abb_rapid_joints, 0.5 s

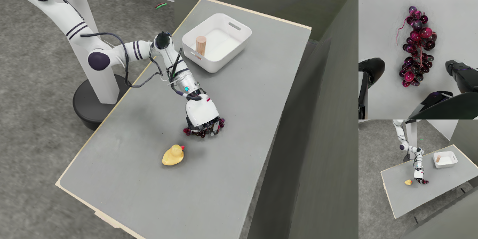R joints 42 -68 -115 67 -25 -70 66, 301 -464 85, 17 -2 -99, -11 -99 0, 84, tips 19 13 151, 19 124 159, -2 74 89, -21 74 81, -41 76 77. Camera 13 -780 816, 25 44 -86, 86 -50 0
MoveAbsJ [41.9,-67.8,-114.6,66.8,-25.0,-70.4,65.7], vmax, fine, tool0;
g_MoveTo 84.2;
Set_thumb [18.6,13.1,150.6];
Set_index [18.5,123.6,158.6];
Set_middle [-2.2,73.6,89.5];
Set_ring [-21.3,73.9,80.8];
Set_little [-40.5,75.8,76.5];

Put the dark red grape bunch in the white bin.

MoveAbsJ [40.9,-68.8,-115.3,62.6,-27.3,-67.1,69.7], vmax, fine, tool0;
g_MoveTo 89.0;
Set_thumb [18.5,13.3,150.7];
